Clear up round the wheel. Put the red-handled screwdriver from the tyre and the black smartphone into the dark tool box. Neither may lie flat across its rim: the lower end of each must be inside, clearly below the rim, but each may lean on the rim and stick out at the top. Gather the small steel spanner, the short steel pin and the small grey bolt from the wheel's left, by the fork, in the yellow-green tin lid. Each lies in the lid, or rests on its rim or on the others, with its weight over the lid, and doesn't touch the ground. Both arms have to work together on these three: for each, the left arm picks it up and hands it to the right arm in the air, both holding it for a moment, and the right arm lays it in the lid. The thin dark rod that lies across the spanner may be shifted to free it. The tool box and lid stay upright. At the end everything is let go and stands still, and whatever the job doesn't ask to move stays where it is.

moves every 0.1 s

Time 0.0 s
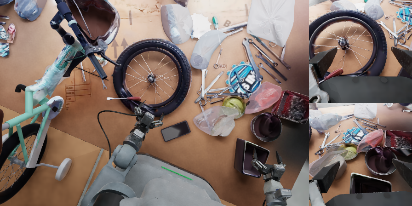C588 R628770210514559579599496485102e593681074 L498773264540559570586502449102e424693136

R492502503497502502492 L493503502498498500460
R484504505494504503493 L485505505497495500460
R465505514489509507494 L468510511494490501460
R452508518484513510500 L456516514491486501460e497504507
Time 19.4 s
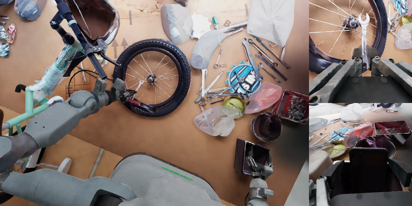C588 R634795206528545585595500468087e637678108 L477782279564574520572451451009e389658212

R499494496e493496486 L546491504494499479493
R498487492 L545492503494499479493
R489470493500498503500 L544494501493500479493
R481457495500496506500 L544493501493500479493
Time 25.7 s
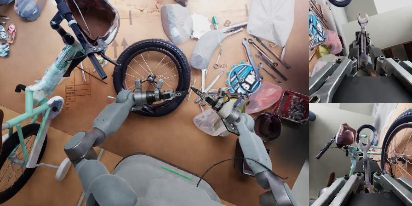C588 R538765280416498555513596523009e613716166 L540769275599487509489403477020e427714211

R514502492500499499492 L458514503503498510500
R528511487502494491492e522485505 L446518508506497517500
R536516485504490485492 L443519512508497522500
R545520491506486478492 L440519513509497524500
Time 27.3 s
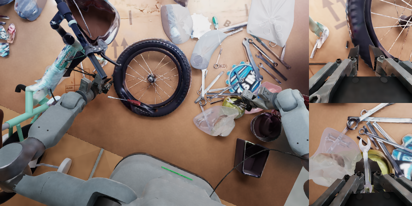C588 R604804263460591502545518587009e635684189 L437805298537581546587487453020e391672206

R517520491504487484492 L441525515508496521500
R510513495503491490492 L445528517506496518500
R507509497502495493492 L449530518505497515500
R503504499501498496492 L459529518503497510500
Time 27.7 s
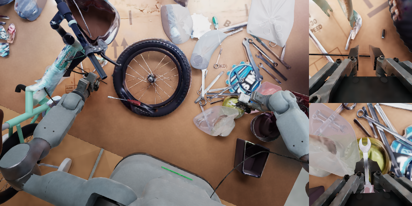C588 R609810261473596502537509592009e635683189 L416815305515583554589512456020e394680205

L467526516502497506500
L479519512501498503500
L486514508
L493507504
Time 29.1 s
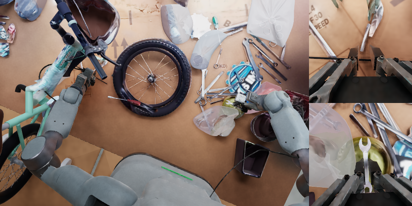C588 R609819263473596503536507593009e630688192 L408826314512582556589516457020e403693209

R502517499 L497508502
R501513499 L498506502
R501509499 L499504501
R501506498 L499503500
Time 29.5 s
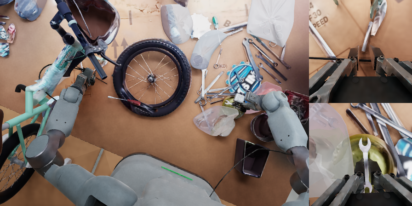C588 R609823263474596503536507593009e626690194 L407828314512582556589516458020e405695210

R501504498500500501514 L500502500500500501481
R500503498500500501507 L500502499500500501481
R500503498499500500505 L501501499500500500489
R498501499 L502501499500500500493
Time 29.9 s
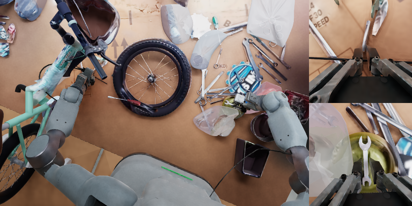C588 R609823263473596502536508593016e626691194 L406828315511582556589517458008e405695210

L502501499500500500494
L502501498499501499494
L501501498
hold
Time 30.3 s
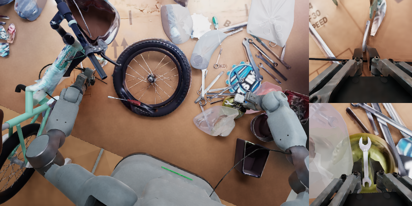C588 R609823263473596502536508593016e626691194 L407828314512582556589516457008e405695210

hold
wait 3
R500492501500503503500 L497493495
R500484501499505507500 L496486491
R503467504497511513500 L499470485499500499494
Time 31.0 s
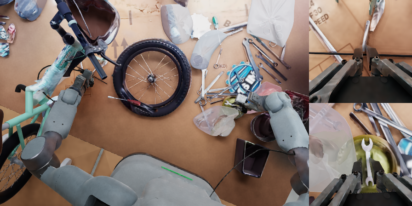C588 R608819261466594501540513591016e628690193 L406825311512583555589516457008e401690208

R503453508496515518500 L507457480498500496494
R507441511496519521500 L528453476495501491494
R505436510495521524500 L548455474492502487494
R497441509495522525500 L563463479490503484494
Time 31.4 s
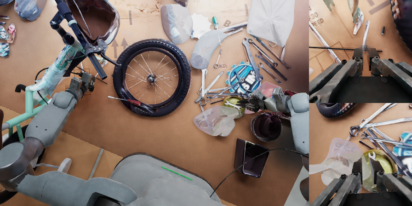C588 R606796263438578508555536575016e634687187 L417809301523585547590499457008e391672206

R490448509495522526500 L568470483490503483494
R479459504494521526512 L570474487490502483494e498496499
R472466504494521526512 L569476488489502483494e501505497
R463473502495521527509 L569476491490501482494
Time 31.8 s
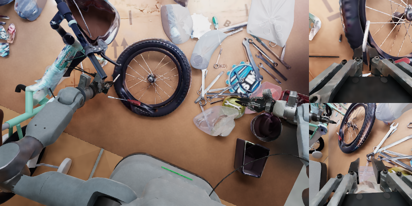C588 R596779266418551526557563553026e636691177 L446801292545583532585470457008e391669207

R456479502495521527500 L568476491490501483494
R449486499494520527500 L569476491490501483494
R445489500494519527500 L570476490490501483494
R443491499494520527500 L569476489490501482494
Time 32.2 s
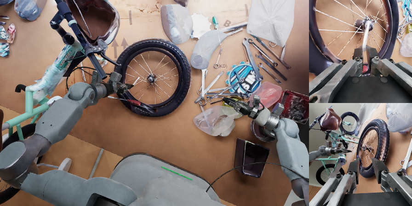C588 R579774267415525546543584533027e633700163 L470794287562576520576447463008e393675207

R442491499494520527500 L569476489490501482494
R443490499495519527500 L567477490489501483494
R445490500495519526500e456535462 L568476490490501483494e515522513
R455492500495516521500e458529467 L568476491490501483494e516521515
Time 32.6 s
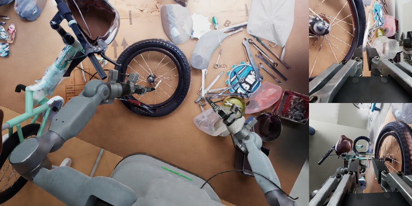C588 R554770268429499570512598515027e618714147 L503783280581558507557422474008e400687209

R464492500497514518500 L566479488489501484494
R480492503499510511500 L565479488489501483494
R485496501499506507500 L562479490490501484494
R496497502499503503500 L551483493492500487494e520517515
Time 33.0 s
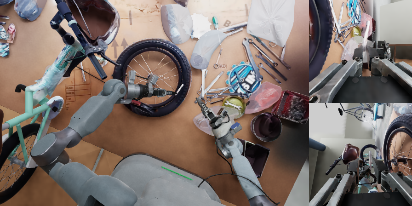C588 R545768268438491578499599511027e608720141 L530775273593538498537408487008e409698212

R499498502 L542485495493500489494e515509517
R501497502 L526493497496501494494
R502498502 L518495499497500496494
R502498501 L507497501
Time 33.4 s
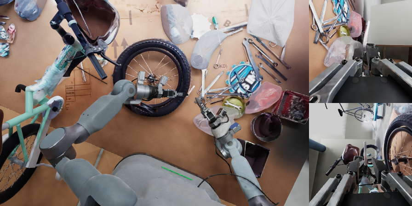C588 R544768268439491579499599511027e608720140 L540771271596529495528404493008e413701216

R502499501 L501499502e498495508
R501499501 L499499503e497494508
L498500503
L499499503
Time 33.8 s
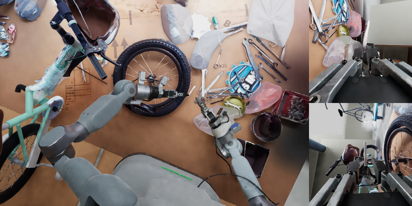C588 R545768268439491579499599511027e608720140 L541771271596529495528404493008e413700217

L499499503
L499499503
L499499502
L499499502
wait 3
R497499505
R493499509
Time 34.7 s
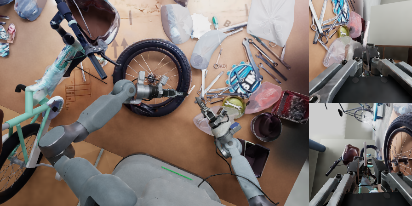C588 R544768270439491579499599511027e607720141 L540771272596529495528404493008e413700217

R489499513500500501500
R488501514
R489502514499499501500
R489501513
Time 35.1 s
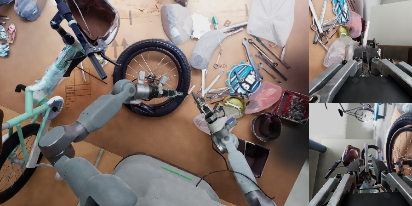C588 R540767275439490578497599511027e605722145 L540771272596529495528404493007e413700217

R492501510
R493501507
R496502504
R497502502
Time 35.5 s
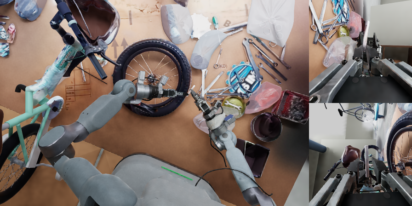C588 R538766278439490578497599511027e603723148 L540771272596529495528404493007e413700217

R499503500500500500473
R499502500500500500473
R499502500500500500482
R499501499500500500494
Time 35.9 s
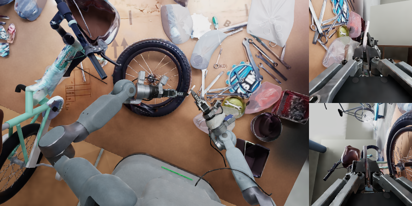C588 R538767278439490578497599511007e603723148 L541771272596529495528404493007e413700217

R499501499500500500494
R499501499500500500494
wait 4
L500501500500500500514
L500501500500500500514
L500500500500500500511
hold
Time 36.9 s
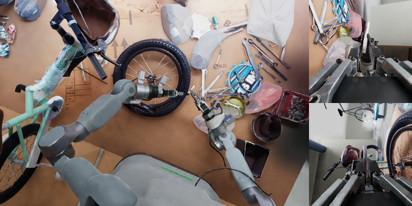C588 R537767278439490578497599511007e603723148 L540771272596529495529404493019e413700217

hold
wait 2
L493498500
L486496500
R507501495500499499494 L468501503505502504500
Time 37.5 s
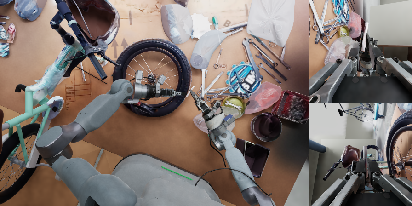C588 R537767278439490578497599511007e604722148 L536770272595529495529405491019e410697218

R512503489500498498494 L456504504508503506500e476463513
R525507487503492489494 L444511510514504511500e474455515
R531509488505486482494 L438519508517507516500
R543511497506483475494 L438520509518507516500
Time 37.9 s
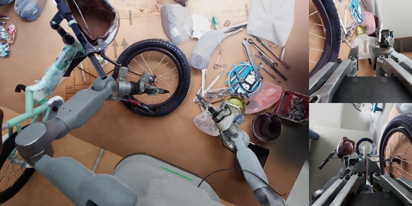C588 R547771272427499568513598516007e613717151 L513776277589546497543415469019e401682222

R543513501507480472494 L437520509519507516500
R544512503508479471494 L436521508519507516500
R545513503507479471494 L437520508518507516500
R546514502507479471494 L436521508518507516500
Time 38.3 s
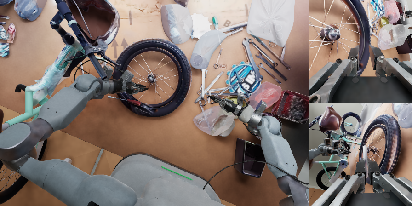C588 R564777271414526544543583535007e627705166 L486783283576565505555440442020e395668221

R545513503507479471494 L436521508519507516500
R546513503507479471494 L435522508518506516500
R545512502507479471494 L434522508518506516500
R545512502508479471494 L433523508518507517500
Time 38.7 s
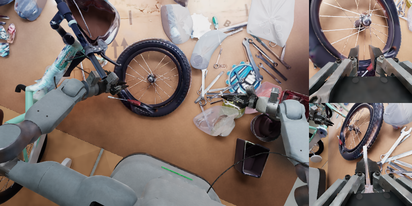C588 R581783271419554524557560556007e633694178 L464790289563576517558468426020e392659221

R544512502508479472494 L433524508518506517500
R543518501507479472494 L437529512518506515500
R541523500507479472494 L440535514517506515500
R537533497507479473494 L454544519513504513500
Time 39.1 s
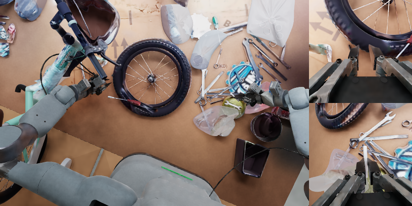C588 R602793271447584509553525581007e635684188 L437802296546582534553505415020e393662220

R536541494507479473494 L467550521510502510500e512556487
R526542493505483478494 L484544523507500505500e516557489
R519538493504487484494e491510503 L490537522504499503500
R511527495503491490494e492511501 L495524518
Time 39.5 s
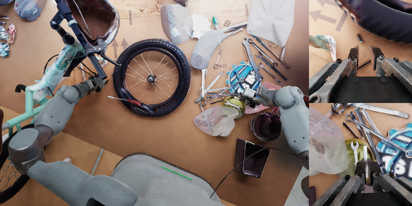C588 R613808269471596506538505592007e633685191 L432819304542582540550516415020e398680217

R506519495501496494494 L498515512
R504508500501498497494 L496508505
R501503500 L498503501
R502501499 L498501500
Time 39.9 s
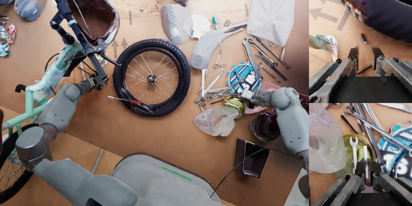C588 R614811269474596507535503593007e632686191 L432821306541582540550517415020e401685218

R501501499
hold
L498501499
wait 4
R500506499 L504503502499497499500
R500512499 L507506504497494498500
R500519498 L511509506496492497500
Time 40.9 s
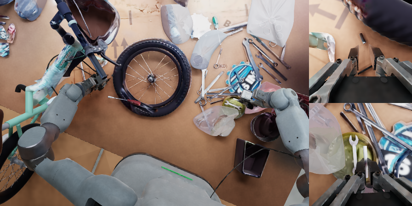C588 R615815268474596507535503594007e630688192 L433824306540583540555513417020e402687218

R501522499 L510509509496492497500
R502522498 L508509508497493498500
R502520498 L506508507498494498500
R503515499 L503506505499496499500
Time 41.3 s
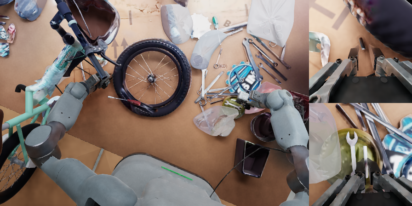C588 R614823268474596507535503594007e625692195 L436828308539583540562508422020e405691218

R502512500 L501504503
R502507500 L500502503
R501505500 L500502502
R501502500500501500514 L500501501500499500481
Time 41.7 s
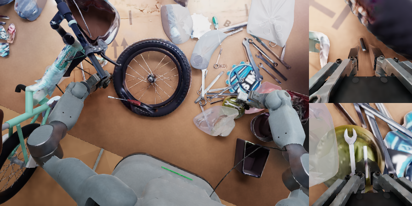C588 R615825267475597507535503594007e622694196 L436829309539583540563508423016e406692219

R500501501500501500509 L500500500500499500481
R500500500500500500507 L500500500500500500489
L501500500500500500493
L501500500500500500493
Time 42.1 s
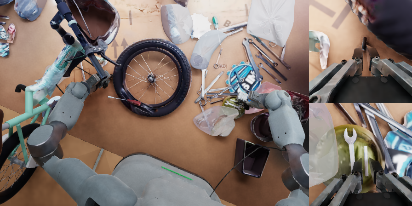C588 R615826267475597507535503593015e622694196 L436829309538583540563508423008e406691218

L501500500500500500493
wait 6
R500494501499502502500 L498492501
R500487501498503504500 L496485501
R500474502497506508500 L491469503
R499465502496509511500 L490457502
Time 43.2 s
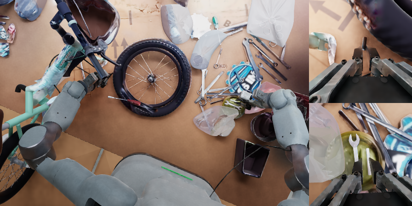C588 R613819267466594504540510591015e624692195 L433820309538583540564508423008e401684218

R492456504494512516500 L496444501499500497493
R483450505493515520500 L504437497497500494493
R478453507492517521513 L522441491493500489493
R475457505492517522513 L537447487490500486493
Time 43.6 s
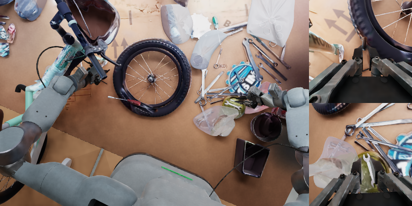C588 R604800268442581504552533578022e628690193 L437797308547581535566495425008e393666218

R466464506492517523509 L552461483488500482493
R464470503491517523500 L558472483487499480493
R460475502490516523500 L562482482486498479493e504523494
R457476503491516523500 L564485484486498479493e507532492
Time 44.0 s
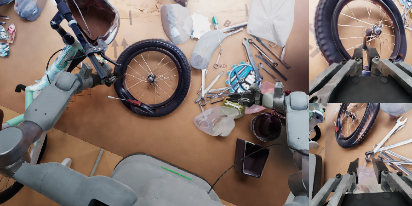C588 R588787270420559513554560559027e627694189 L462787299568570521561462430008e393667218

R455477504491516523500 L563485485487497479493
R454476502491516524500 L562486486487497479493
R454476503491516524500 L562486486486497479493
R454476502491516523500 L561487486486497479493
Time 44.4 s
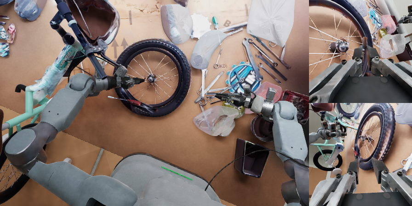C588 R571778271410535526543581540027e625701180 L486782292584552513549435441008e398679216

R456477502492514521500 L561487485486497480493
R459478501493513520500 L561488484486497480493
R467481501494511517500e493513477 L561487484486498479493e528543491
R471485499495508514500e496508483 L561489484486498479493e533544490
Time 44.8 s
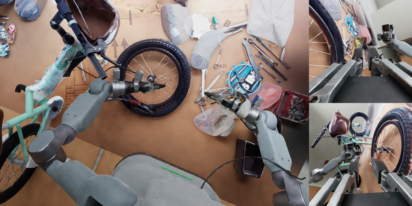C588 R554768274410511543523595523027e621710167 L517775283597524507524411461008e409697214

R481492498497504508500 L558488487487497480493
R487495498498503505500 L555488488487497481493
R494497500499502502500 L546492488489498485493
R497498500 L538495489491498488493
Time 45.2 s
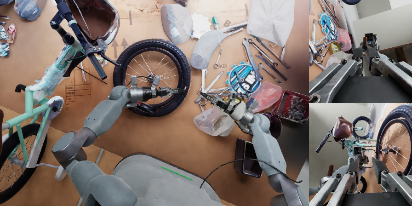C588 R549766273412507546518596520027e620711164 L539769278600500509502403477008e421710211

Re508493506 L524496495494498492493
Re509491507 L516498496496499494493
R500502498 L505500500498500497493
Le500498505
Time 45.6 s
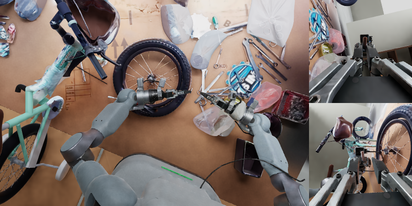C588 R550766273412507546518596520027e622710165 L545768276599493510495402482008e426714210

Le497496505
hold
hold
hold
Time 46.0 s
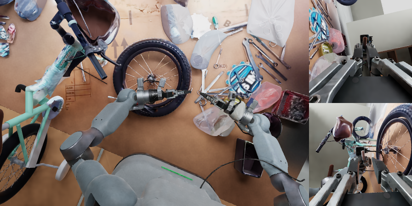C588 R549766273412507546518596519027e622710165 L545768276599493509495402483008e426714211

hold
hold
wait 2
R495499503501500500500
R490499505502500499500
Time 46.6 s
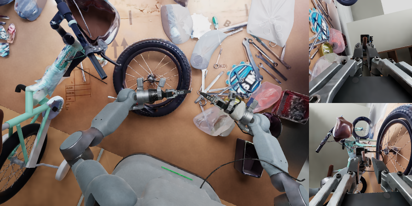C588 R549766274412507547518596520027e622710166 L544769276599493510495402482008e426713211

R484499508503499499500
R482499509503499498500
R483499509503500498500e498499511
R484500507e499498511
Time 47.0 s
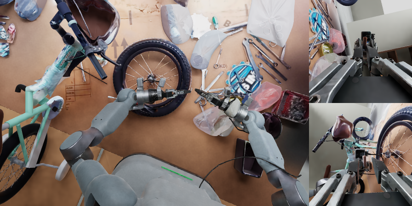C588 R543766278412507547521595524027e620710169 L544769276599493510495402482008e426713211

R486500505
R489500504
R495501503
R497501502
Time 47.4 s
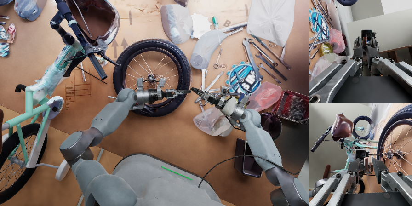C588 R539766279412507546521595525027e620710171 L544769276599493510495402482008e426713211

R499501501500500500473
R499501501500500500473e502497504
R499501501500500500483
R500501500500499499494
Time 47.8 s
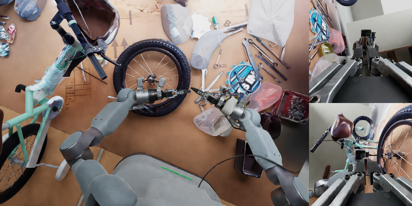C588 R539766279412507546521595525007e620709172 L544768276599493510495402482008e426713211

R500501499500500500494
R500501499500500500494
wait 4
L501500500500500500514
L500500500500500500513
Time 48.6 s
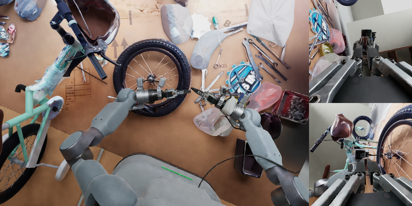C588 R539766279412507546521595525007e620709172 L544769276599494510495402482013e426713211

L500499500500500500511
hold
hold
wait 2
L491501499500499501500
